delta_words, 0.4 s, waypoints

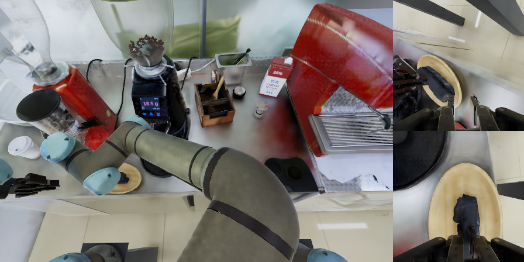R -345 719 225, 1 100 8, -16 8 -98, 9. L -523 666 169, 60 77 22, -72 64 -26, 24. Camera 784, -1 86 51, 100 1 0

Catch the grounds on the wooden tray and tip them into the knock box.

R tipnear 1 open 15 L right 0 open 1
